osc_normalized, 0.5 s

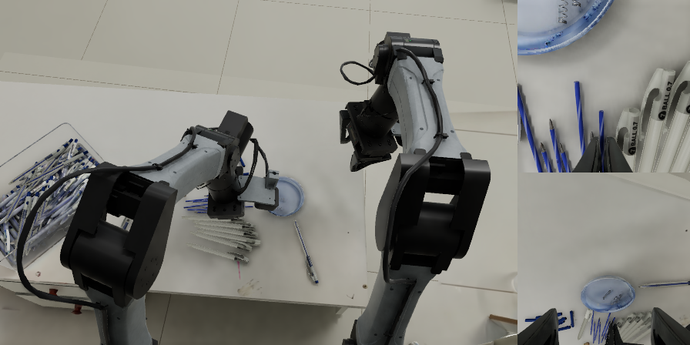R 371 -200 138, -5 23 -97, -98 -18 1, 60. L 310 30 20, -2 -12 -99, -100 3 2, 6. Camera -35 -16 839, 46 -1 -89, -2 -100 0

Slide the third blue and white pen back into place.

[0.000, 0.000, 0.000, 0.000, 0.000, 0.000, -0.22, -0.004, 0.024, 0.166, -0.030, 0.001, -0.002, 0.91]
